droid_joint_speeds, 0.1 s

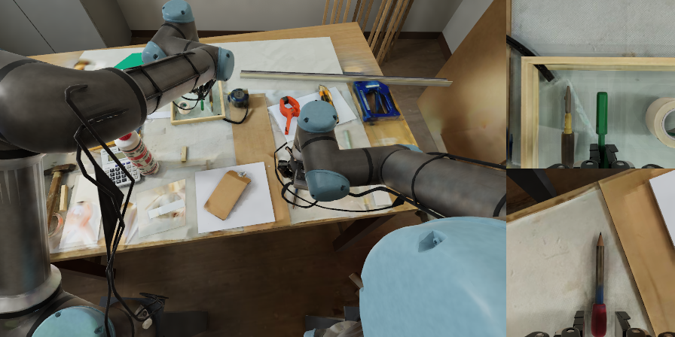R joints 97 -79 129 -140 -90 18, 411 -123 26, 0 0 -100, 19 98 0, 30. L joints 72 -48 77 -120 -90 -28, 734 210 35, 1 0 -100, -19 98 0, 8. Camera 65 -13 766, 46 3 -89, 4 -100 -2

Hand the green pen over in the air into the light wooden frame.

[0.00, 0.02, 0.02, -0.05, 0.00, 0.04, 0.66, 0.00, 0.01, 0.00, -0.01, 0.00, 0.00, 0.99]
